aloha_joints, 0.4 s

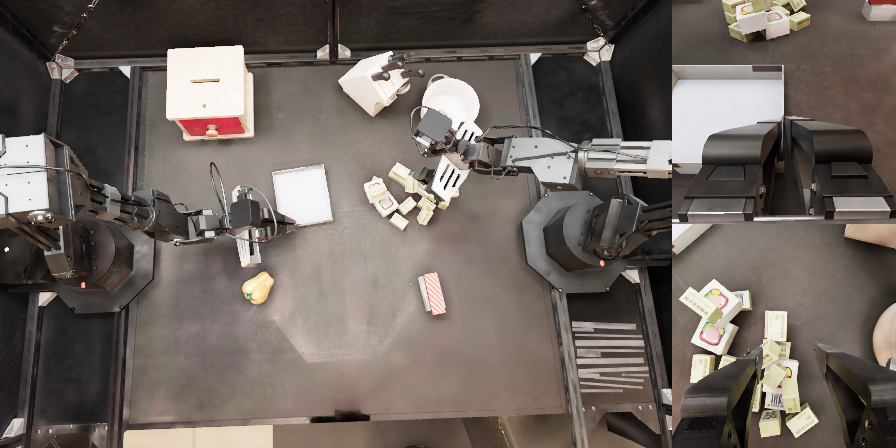R joints -24 -13 53 -13 16 18, 152 -162 78, 27 49 -83, 86 -51 -3, 42. L joints 10 14 66 4 -53 1, 54 95 27, 10 -90 -43, -99 -11 1, 1. Camera -146 15 917, 22 -1 -98, -4 -100 0
[0.171, 0.241, 1.152, 0.074, -0.929, 0.012, 0.01, -0.413, -0.218, 0.918, -0.222, 0.277, 0.313, 0.71]

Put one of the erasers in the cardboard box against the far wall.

[0.171, 0.241, 1.152, 0.074, -0.929, 0.012, 0.00, -0.309, -0.167, 0.956, -0.850, 0.221, 1.079, 0.69]
